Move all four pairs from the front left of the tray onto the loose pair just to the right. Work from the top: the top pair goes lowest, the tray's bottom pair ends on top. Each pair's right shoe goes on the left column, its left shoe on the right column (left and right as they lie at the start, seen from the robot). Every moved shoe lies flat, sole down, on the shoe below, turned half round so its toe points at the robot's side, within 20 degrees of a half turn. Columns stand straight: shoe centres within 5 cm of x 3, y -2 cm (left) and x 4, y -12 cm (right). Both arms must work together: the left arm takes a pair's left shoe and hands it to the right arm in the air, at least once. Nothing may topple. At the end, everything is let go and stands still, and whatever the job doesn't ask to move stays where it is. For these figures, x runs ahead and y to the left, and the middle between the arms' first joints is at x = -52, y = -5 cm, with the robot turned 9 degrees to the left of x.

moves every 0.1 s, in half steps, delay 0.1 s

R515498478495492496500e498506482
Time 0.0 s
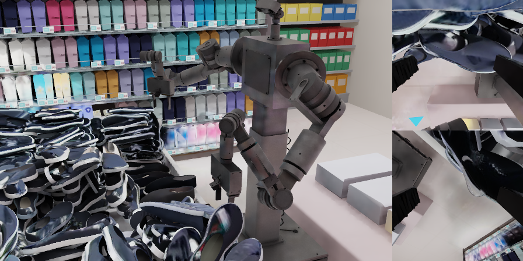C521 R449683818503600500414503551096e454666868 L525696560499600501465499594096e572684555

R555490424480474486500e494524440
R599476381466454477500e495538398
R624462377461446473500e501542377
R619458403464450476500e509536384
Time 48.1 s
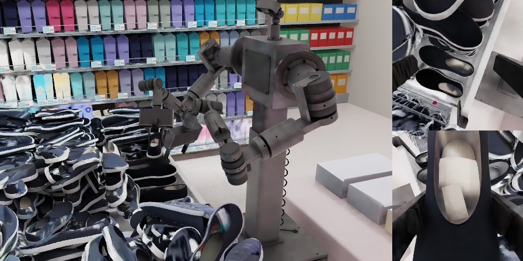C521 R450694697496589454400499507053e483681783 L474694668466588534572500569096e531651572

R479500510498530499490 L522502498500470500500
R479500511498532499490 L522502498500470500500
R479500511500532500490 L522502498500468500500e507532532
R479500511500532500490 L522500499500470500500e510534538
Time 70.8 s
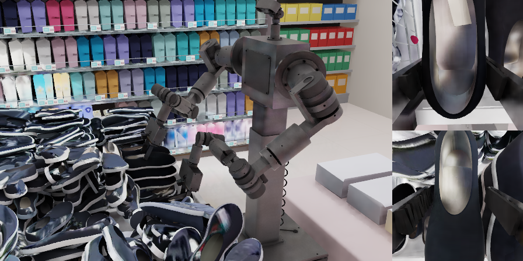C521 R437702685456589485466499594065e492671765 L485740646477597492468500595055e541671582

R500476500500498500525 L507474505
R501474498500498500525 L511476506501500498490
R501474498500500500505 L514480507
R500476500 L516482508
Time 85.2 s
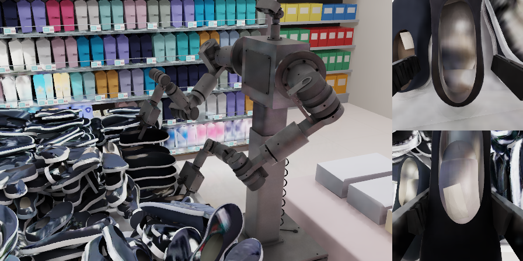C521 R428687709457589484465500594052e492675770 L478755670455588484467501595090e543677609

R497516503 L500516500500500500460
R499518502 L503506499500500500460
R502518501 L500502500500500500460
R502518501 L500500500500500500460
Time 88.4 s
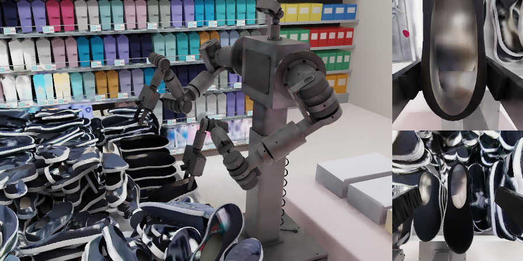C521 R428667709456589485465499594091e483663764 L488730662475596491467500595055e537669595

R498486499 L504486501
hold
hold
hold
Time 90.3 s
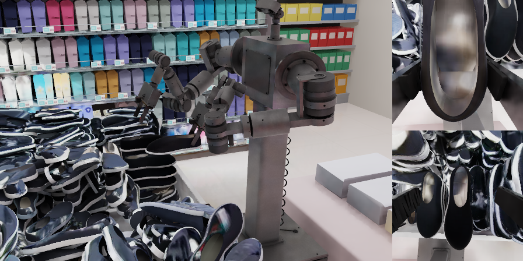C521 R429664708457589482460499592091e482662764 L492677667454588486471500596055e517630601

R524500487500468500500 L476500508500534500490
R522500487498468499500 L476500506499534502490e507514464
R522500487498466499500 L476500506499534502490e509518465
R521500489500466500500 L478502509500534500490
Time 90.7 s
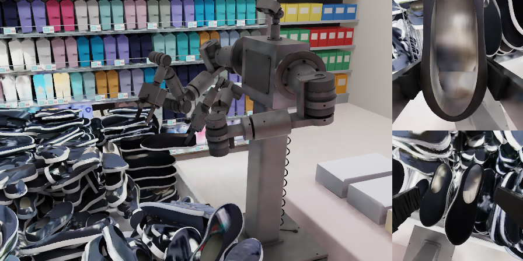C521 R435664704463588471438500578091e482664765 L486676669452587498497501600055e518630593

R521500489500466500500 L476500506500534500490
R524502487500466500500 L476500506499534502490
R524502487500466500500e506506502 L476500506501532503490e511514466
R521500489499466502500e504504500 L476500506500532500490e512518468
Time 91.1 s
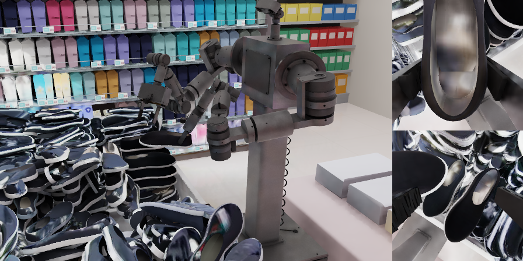C521 R440664701472588462419499558091e481665767 L481677671452587512525500597055e519631585

R524500487500466500500 L476500506500534500490
R524500487500466500500 L476500506502534501490
R522498487498466499500 L476500506500534500490
R521500489500466500500 L476500506499534502490
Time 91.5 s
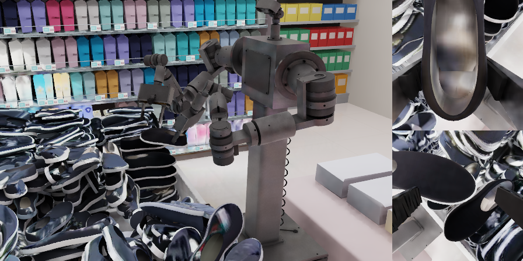C521 R446664698483588456406499534091e481665767 L476677673457587525550500586055e521633578

R521500489500468500500 L476500506501532503490e508508484
R513500494500482500500 L487500501500518500490e505512493
R510498495500484500500 L490500503500516500490
R516496491500476500500 L486498508500524500490
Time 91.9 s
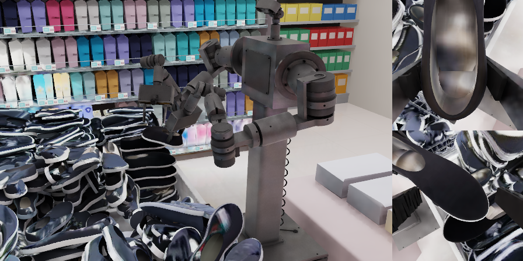C521 R450664696493588453401499514091e480664768 L472677674462586533567501574055e522633575

R514496492500478500500e505492491 L486496503500520500490
R516492491498474499500e502488488 L483490505502526501490
R521486489498466499500 L480486508502534501490
R519486490500466500500 L481484506500534500490
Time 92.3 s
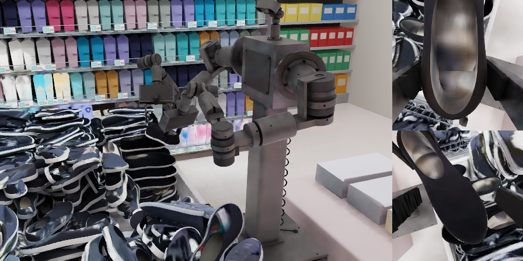C521 R454663694503588452400499493091e479662766 L469675676470586541581500558055e522631574

R519486490500466500500 L481486506500534500490
R519484490500470500500 L480484508502528501490
R517484489500476500500 L480484508502524501490
R510490495500488500500 L488492504500514500490
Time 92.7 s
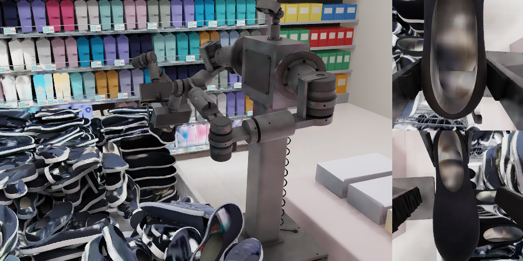C521 R459659692516588455406499466091e476657765 L464672678482586548594500535055e521627575

R503498499 L497498503
hold
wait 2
R501510496
R503520492
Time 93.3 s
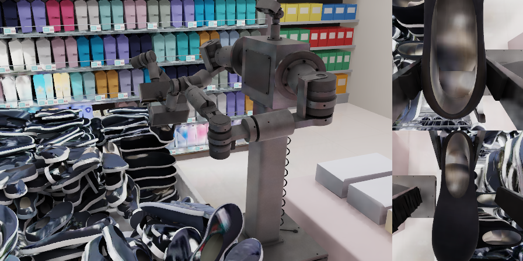C521 R459659692516588455406499466091e476656764 L464672678483586548594500534055e520626577

R503522492
R505522493
R505524491
R503524491500502500500
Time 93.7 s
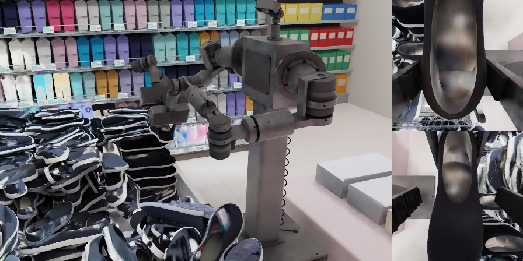C521 R460664690516588455406499466091e478659765 L464672678483586548594500534055e520626577

R505522493
R505522493
R503524491e518512496
R505524491e520512497
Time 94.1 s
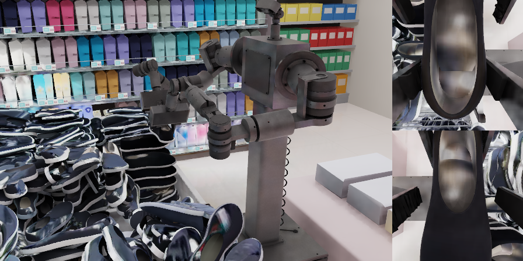C521 R460669688515588455406499467091e480662765 L464672678483586548594500534055e520626577

R504514495500500500460
R500506500500502500460
R500502500500500500460
R500500500500500500460
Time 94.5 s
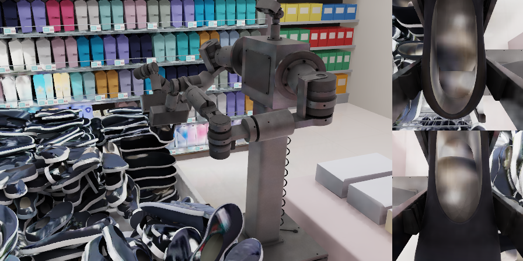C521 R461672687515588455406499467054e482663765 L464672678483586548594500534055e520626577

R500500500500500500460
R500500500500500500460
R500500500500500500460 L501500498500500500540
L501500496500500500540
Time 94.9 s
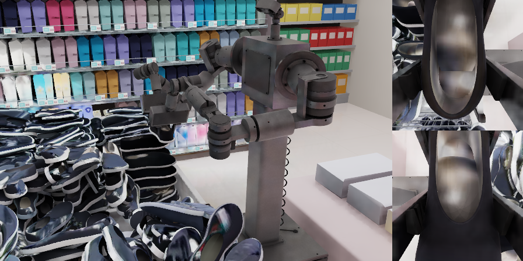C521 R461672687515588455406499467054e482663765 L464672678483586548594500534062e520626576

R498500506 L505500487500498500527
R495500513 L508500477
R494500515 L507500475
R494500515 L507500475
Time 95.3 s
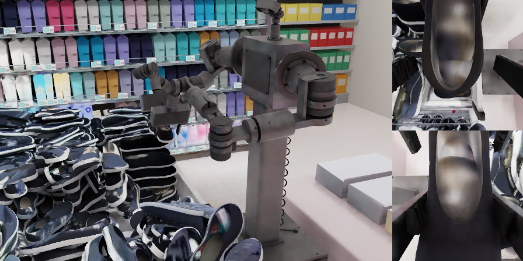C521 R460672689515588455406499467054e482664766 L465671675482586548594500534096e521627573

R493500512 L511502476
R492500510 L512502479
R490500505500510500490 L513502481498490499500
R485500499500520500490 L516500485496482499500
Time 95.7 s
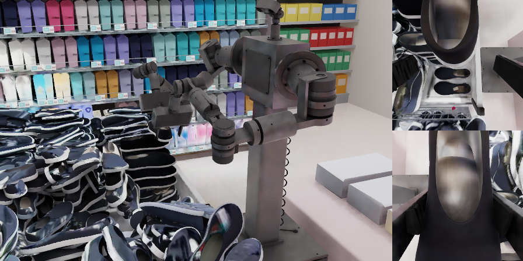C521 R459672691514588455405499469054e481665767 L467671670482586548593500536096e523628569

R484500496500526500490 L522500487494474498500
R485500494500532500490 L524502487494466498500
R486500493500534500490 L523502489493466495500
R486500493500534500490 L523500489493466495500
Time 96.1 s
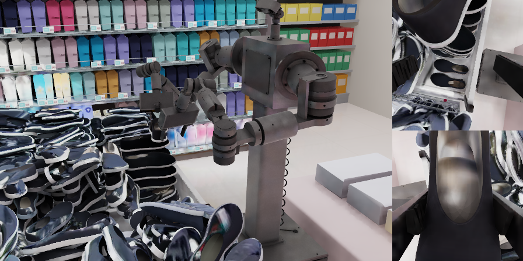C521 R455672690504588453400499491053e484666766 L472672667474588539583500556096e524627567

R485500494500534500490 L524500492495466496500
R485500494500534500490 L524500492496466494500
R485500494500534500490 L524500492494466493500
R486500493501534498490 L524500492493466495500e492506529
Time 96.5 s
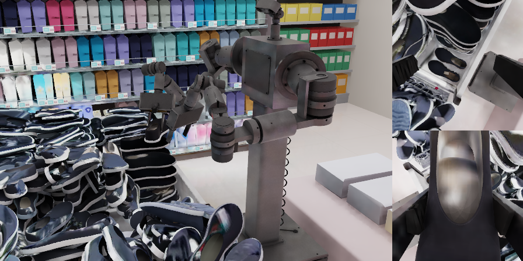C521 R451672689490588454402499519053e488667765 L478672665469591527564500577096e522626570

R486500493501534498490 L522500491496466494500e492512529
R485500494500534500490 L526502493498466493500
R485500494500534500490 L524500492498466495500
R486500493500534500490 L524500492496466492500
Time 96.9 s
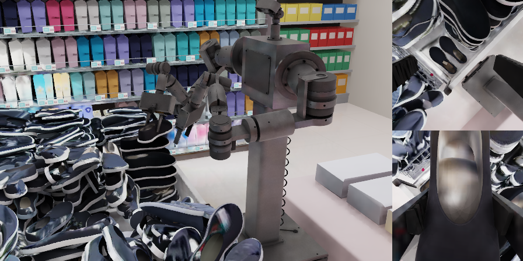C521 R447672688479588458411500545053e491667762 L483672662467593515541500591096e520626576

R486498493500534500490 L524500492498466493500
R485498494500532500490e494490493 L522500493498468493500
R493498495500516500490e487494501 L514500497500482496500e499514521
R490498498502516501490 L511498498501482498500e499518519
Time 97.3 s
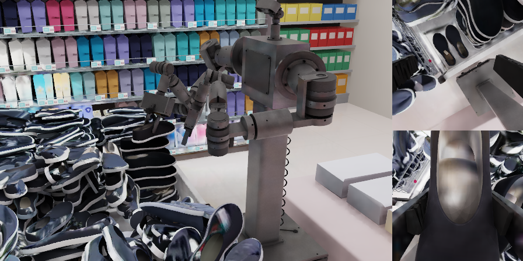C521 R444672687470588464424500565053e493665760 L488672660470595505518500598096e519625582

R488498498500524500490 L517498494500476496500
R491496495500520500490 L517498495500480496500
R489492494500526500490 L517492495500474494500
R487486495500534500490 L520488492501466492500
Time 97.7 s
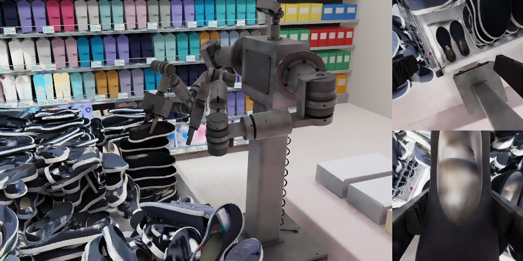C521 R441672686464589471436499577053e493662758 L491671659473596500501500600096e518627585

R489484496500534500490e488470485 L520486492501464492500e497508525
R489482494500534500490e486468486 L520486492501466492500e497510525
R482484496500530500490 L521488495502472494500
R488484493500524500490 L519486494501474496500
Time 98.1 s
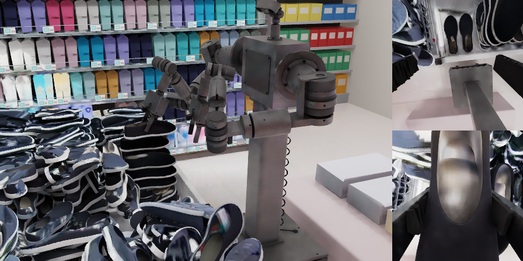C521 R438669685458589481459499591053e492656754 L496668657480598494474500597096e517627590

R495490496500512500490 L511492498501486496500
R499496497
hold
hold
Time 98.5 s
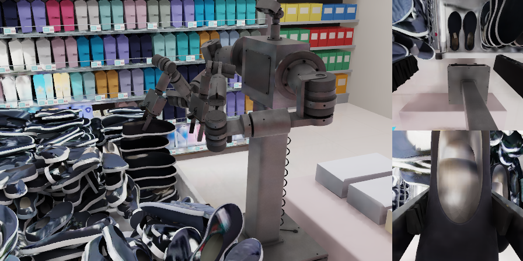C521 R437667685456589485466499594053e492653753 L498667657482598493466500594096e518628591

L493518502502498501500e503512497
L476566513506494496500e511546493
L460628517509492493500e525584490
L452682508508490495500e540614483
L459722491505492498500e556630480
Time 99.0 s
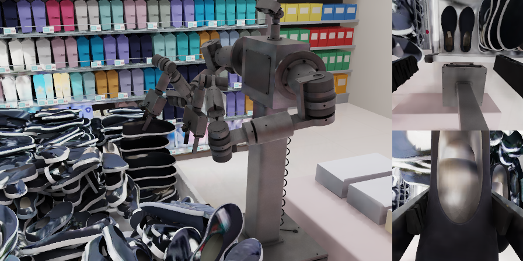C521 R437667685456589485466499594053e492653753 L490687660484599498462496592096e522640589

L474746471498498499500e571632481
L498746452491502501500e579622482
L522718446489508502500e578602484
L532670452489512500500e565576485
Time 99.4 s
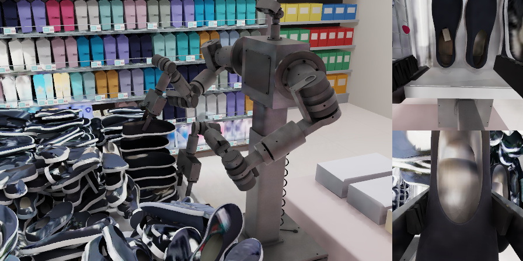C521 R437667685456589485466499594053e492653753 L485738653482598496462497592096e536666586

L527602467494508500500e542542490
L514538486e517516494
L505506498
hold
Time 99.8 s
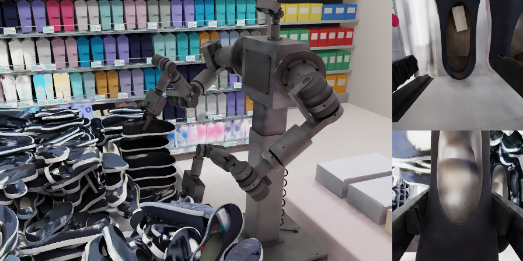C521 R437667685456589485466499594053e492653753 L489756648482598493466500594096e544675584

hold
hold
R500512500 L497512501500500500492
R500522500 L495522502500498500492
R502526501 L496524500
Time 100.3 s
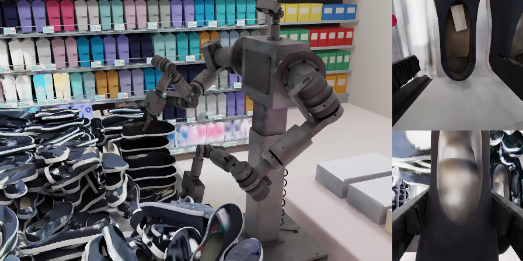C521 R437668685456589485466499594053e492654753 L489758648481598493466500594091e544675584

R502528501 L496524499
R499528502 L496524499
R499526502e493516512 L498524499
R502526501e491516514 L498522499
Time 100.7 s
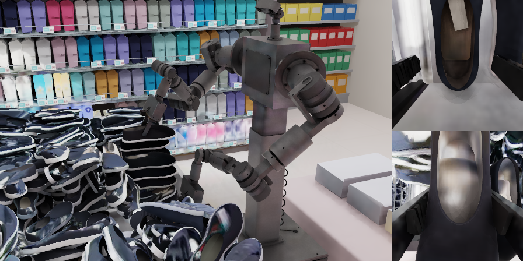C521 R437675685456589484466499594053e493658755 L488764648482598493465500594090e545677586

R499526502 L498524499
R500528500 L498524499
R500528500 L499524497
R500528500 L501516498500500500460
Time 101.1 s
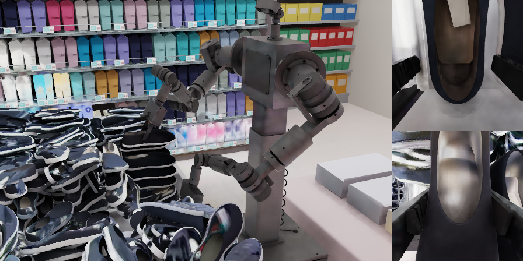C521 R437681685456589485466499594053e493661757 L487769648482598493465500594090e546678588

R502526501 L500506500500500500460
R501526503 L500502500500500500460
R500528500 L500500500500500500460
R500528500e493514514 L500500500500500500460
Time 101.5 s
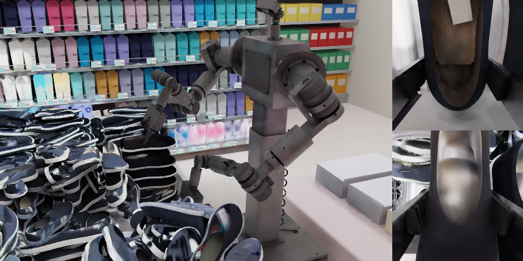C521 R437686685456589485466499594053e494664759 L487770648481598493465500594057e546678588

R502526501e491514514 L500500500500500500460
R499526502 L500488500501500496460
R499528502 L498476499502500494490
R499522502 L496472499501500496490
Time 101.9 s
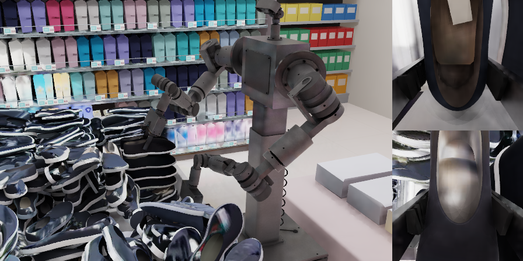C521 R437691685456589485466499594053e493666761 L487768648483598494465500594056e545677588

R502516501 L496474499501502496490
R502510501500500500514 L496474499502502494490
R500506500500500500512 L496472499
R500502500500500500505 L494472500501500496490
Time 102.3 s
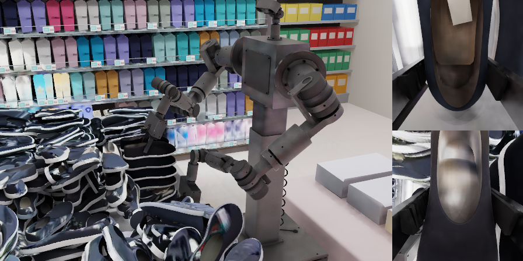C521 R437694685456589485465499594067e493668762 L487762647487599495466500594056e543675587

R500498500 L496474500502498494490
R500486500e485494501 L496474500501500496490
R500476500e483488500 L496472499501500496490
R497474501 L496472499501500496490
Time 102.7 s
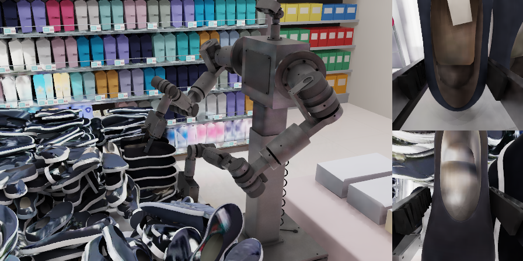C521 R437693685457589485465499594066e492667762 L486757647491600496466501594056e541672586

R500476500 L496474500503500497490
R501476498 L496474499504500495490
R501474498 L496472499
R501474498500500500525 L494472500501500496490
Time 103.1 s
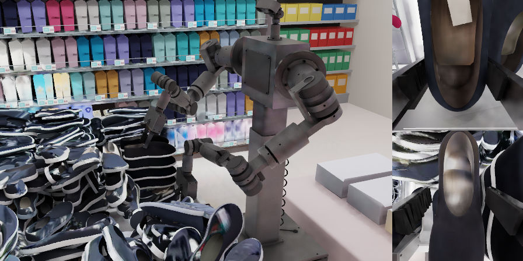C521 R437687685456589485466499594066e490664760 L486750647494600498466500594056e538669585

R500474500500500500525 L496474499502500494490
R500474500500500500505 L496472499
R501476498 L496472500501500496490
R501476498 L496474500502500494490
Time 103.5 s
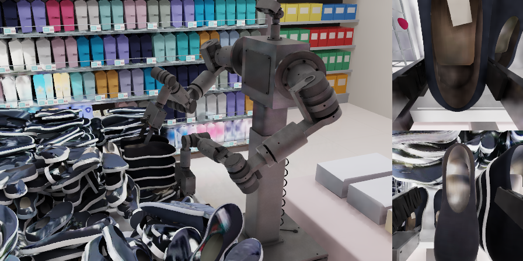C521 R437682685456589485466499594091e489661759 L485745647498600499466500594056e537667584

R500474500 L496474499501500496490
R500474500 L496472499501500496490
R501474498 L497472501501500496490
R501474498 L501474503501500496490
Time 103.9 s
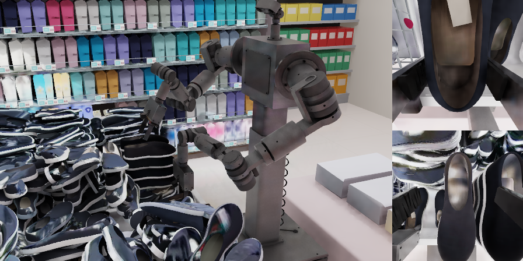C521 R437676685456589485466499594091e488658757 L485739647502600500466500594056e534664584

R500476500 L506474502
R500476500 L511476504
R500474500 L515480506
R499474497 L515482506
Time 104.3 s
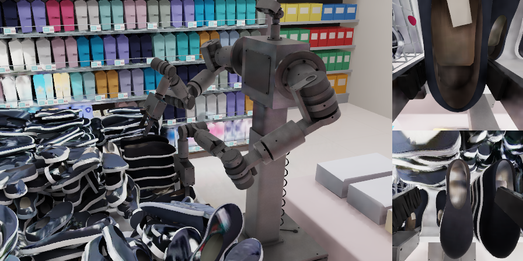C521 R437670685456589485466499594091e487654756 L488734648503600501466500594056e534663584

R499474497 L516482508
R500474500 L514480507
R500476500 L512478507
R500486500 L505486504
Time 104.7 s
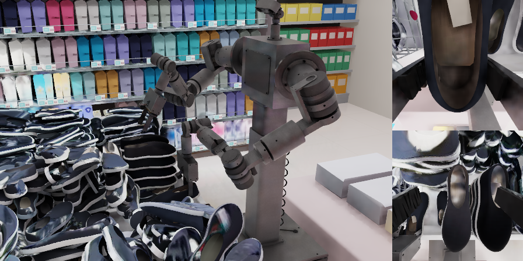C521 R436665685456589485466499594091e486651754 L491730649503600501466500594056e534662583

hold
hold
hold
L496466518501500503490e486482508
L489380553500498511490e454434526
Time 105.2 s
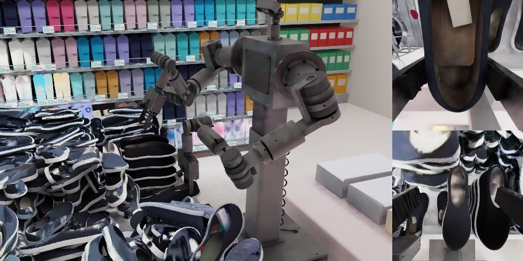C521 R436664685456589485466499594091e486650754 L491726651502600501466500594056e530656585

L491300578497498520490e428380546
L507274573490502526490e426350556
L521302548488504527490e445354552
L517376523491502520490e471402532
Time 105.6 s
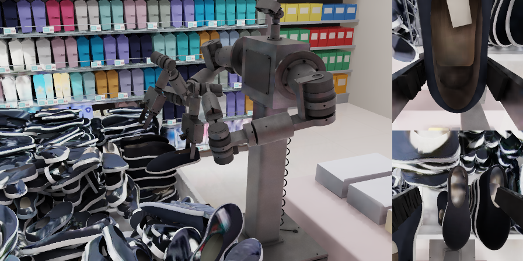C521 R436664685456589485466499594091e486650754 L493682665485599495466500594056e519636593

L505454508497500508490e491462514
L501492503
hold
hold
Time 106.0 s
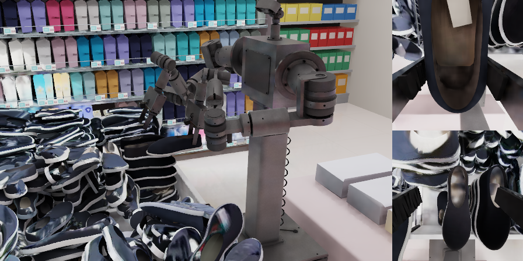C521 R436664685456589485466499594091e486651754 L494676666482598493466500594056e517627596

hold
R508500501499490502500 L488500504499510502490
R516500504499482502500 L478500507499520502490
R515502506499474502500 L478500507500528500490
R515502506499466504500 L478500509500532500490
R514504507497466503500 L476500508499534502490
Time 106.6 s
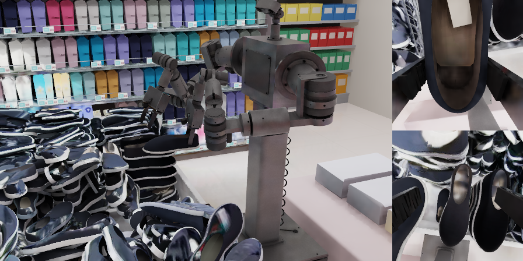C521 R440664685459587475447499585091e485656758 L489676668480598498486500599056e517626595

R514502507497466501500 L476500506499534502490
R514502507499466502500 L476500506499534502490
R514502507497466503500 L476500508499534502490
R515502506497466503500 L476500508500534500490
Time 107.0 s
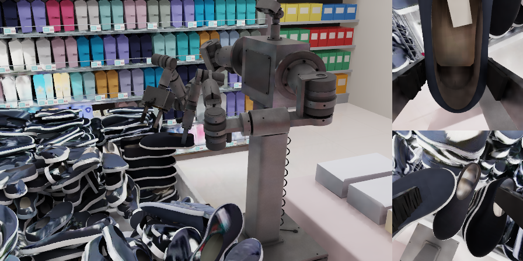C521 R444664686465586464428499569091e483661762 L484676670479598502511500599056e517624593

R515502506499466502500e501518515 L478500507500534500490
R514502507497466501500e501516513 L478500507499534502490
R517502506496466500500 L476500508499534502490
R514502507497466501500 L476500508500534500490
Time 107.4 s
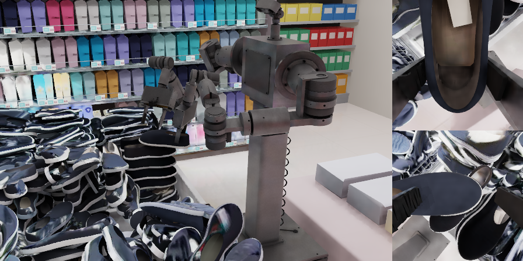C521 R448664688475585454411499547091e482665766 L479676672480598508538500593056e517623592

R514502507497466501500 L478500507500534500490
R517500506497466501500 L478500507502534501490
R515500506497468501500 L478500507502532501490
R507502505498482499500e506504502 L486498503500518500490
